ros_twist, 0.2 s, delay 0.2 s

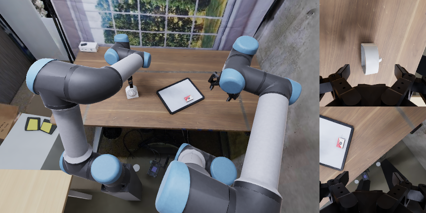R 332 -255 325, 3 -2 -100, -69 -73 -1, 85. L 552 222 118, -27 -7 -96, -93 -26 28, 85. Camera -150 33 981, 52 0 -85, 2 -100 2

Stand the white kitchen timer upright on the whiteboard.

right_twist: {linear: {x: 0.000, y: 0.000, z: 0.000}, angular: {x: 0.00, y: 0.00, z: 0.00}}
right_gripper: {position: 0.085}
left_twist: {linear: {x: 0.000, y: 0.000, z: 0.000}, angular: {x: 0.00, y: 0.00, z: 0.00}}
left_gripper: {position: 0.085}
